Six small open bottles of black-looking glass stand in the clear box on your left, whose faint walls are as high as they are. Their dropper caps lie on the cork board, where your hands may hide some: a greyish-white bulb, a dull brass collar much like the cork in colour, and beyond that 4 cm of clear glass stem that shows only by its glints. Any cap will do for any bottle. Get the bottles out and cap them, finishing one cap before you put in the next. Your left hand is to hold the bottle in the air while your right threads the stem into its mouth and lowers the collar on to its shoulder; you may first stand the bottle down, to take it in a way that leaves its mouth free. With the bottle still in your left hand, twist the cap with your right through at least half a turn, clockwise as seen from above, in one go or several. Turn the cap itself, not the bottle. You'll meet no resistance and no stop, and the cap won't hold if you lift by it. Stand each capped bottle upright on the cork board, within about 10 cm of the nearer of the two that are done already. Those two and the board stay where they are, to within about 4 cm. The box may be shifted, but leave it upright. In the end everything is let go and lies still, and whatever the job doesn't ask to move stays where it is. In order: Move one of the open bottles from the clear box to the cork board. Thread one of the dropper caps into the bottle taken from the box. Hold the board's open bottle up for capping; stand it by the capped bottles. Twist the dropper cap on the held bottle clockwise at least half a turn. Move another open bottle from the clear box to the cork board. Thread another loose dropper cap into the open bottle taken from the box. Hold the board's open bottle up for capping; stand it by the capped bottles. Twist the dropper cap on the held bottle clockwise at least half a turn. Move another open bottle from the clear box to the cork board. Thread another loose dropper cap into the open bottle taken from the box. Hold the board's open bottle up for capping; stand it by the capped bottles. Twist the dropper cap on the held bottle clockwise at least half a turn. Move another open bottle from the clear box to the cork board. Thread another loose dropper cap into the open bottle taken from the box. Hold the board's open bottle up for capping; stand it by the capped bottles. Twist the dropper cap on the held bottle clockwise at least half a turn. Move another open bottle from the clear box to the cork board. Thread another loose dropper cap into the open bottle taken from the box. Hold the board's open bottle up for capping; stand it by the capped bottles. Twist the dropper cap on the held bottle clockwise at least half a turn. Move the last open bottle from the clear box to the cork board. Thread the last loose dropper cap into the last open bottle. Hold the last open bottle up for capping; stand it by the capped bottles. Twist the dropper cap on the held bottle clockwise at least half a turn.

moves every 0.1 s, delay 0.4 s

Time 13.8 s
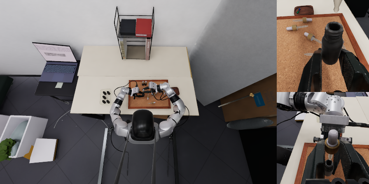C569 R500710332406534497497498600019e566697295 L504736332593537493492501400022e446718293

R501502501
R501503501500500501490
R501505501502500501490
R502507502
R502506501503501499490
R501506501
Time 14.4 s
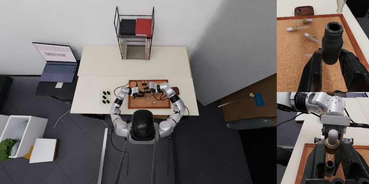C569 R500709332406533497496498600019e566698295 L504736332593537493492501400022e446718293

R501508501
R501508501
R501509501
R501510502
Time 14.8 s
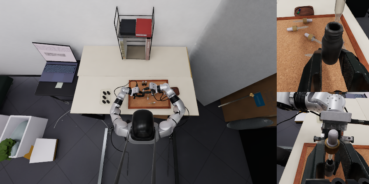C569 R500711332405532498497497600019e567699294 L504736332593537493492501400022e446718293

R501509502
R501509502
R501510502
R501509502
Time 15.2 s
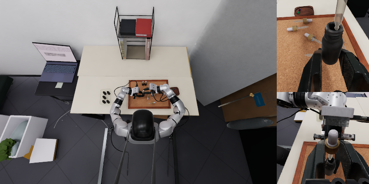C569 R501714331405532498497497600019e567700294 L504736332593537493492501400022e446718293

R501510502
R501510501
R501510501
R501509501
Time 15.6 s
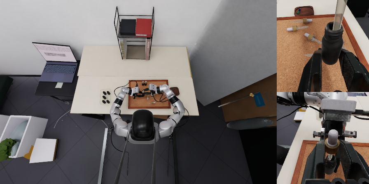C569 R500716332405532498497496600019e567701294 L504736332593537493492501400022e446718293

R501510502
R501510501
R501510501
R501510501
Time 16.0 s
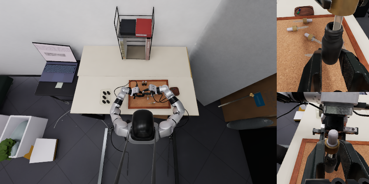C569 R500719332405532498497496600019e567703293 L504736332593537493492501400022e446718293

R501509501
R501510501
R501511500
R501510500
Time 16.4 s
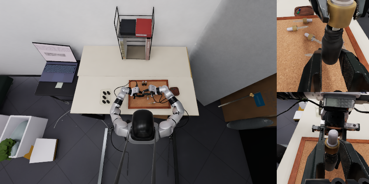C569 R501721332405532498497496600019e566704293 L504736332593537493492501400022e446718293

R501509500
R500509501
R500508501
R501506500
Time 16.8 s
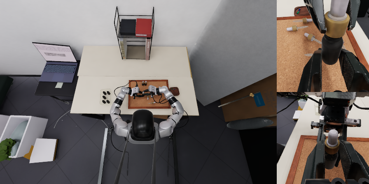C569 R501724332405532499497496600019e566705293 L504736332593537492492501400022e446718293

R501504499
R500504499
R500503500
R500503500
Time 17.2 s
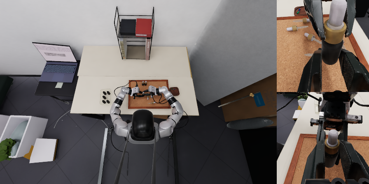C569 R501726332405532499497496600019e565706293 L504736332593537493492501400022e446718293

R500503500
R500503499
R500502500
R500502499
R500502500
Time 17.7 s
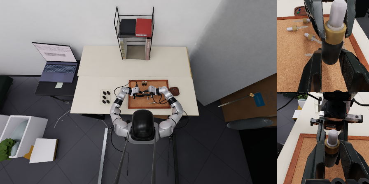C569 R501726332405532499497496600019e565706293 L504736332593537493492501400022e446718293

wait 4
R501501500500503500490
R501501500500506500490
R501501500500513500490
R501501500499518501490
R501501500499522501490
R501501500499523501490
